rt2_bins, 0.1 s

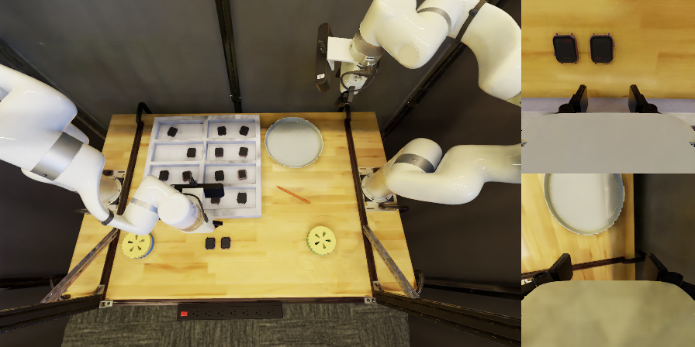R 217 -324 323, 18 1 -98, 98 -11 18, 89. L -157 123 74, 0 0 -100, -2 100 0, 54. Camera -284 -73 886, 37 0 -93, -1 -100 0

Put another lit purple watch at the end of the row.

0 128 128 128 128 128 128 0 161 137 128 128 129 133 99
